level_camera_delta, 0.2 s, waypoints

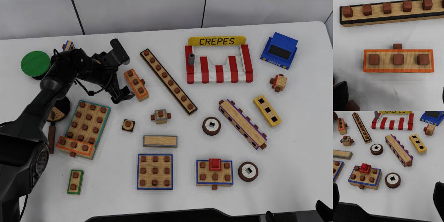R 251 703 92, -22 51 83, 97 9 21, 99. L -127 870 474, 41 87 26, 52 1 -86, 99. Camera 940, 0 92 40, 100 0 0

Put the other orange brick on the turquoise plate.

R500500500 L506503499500500498501
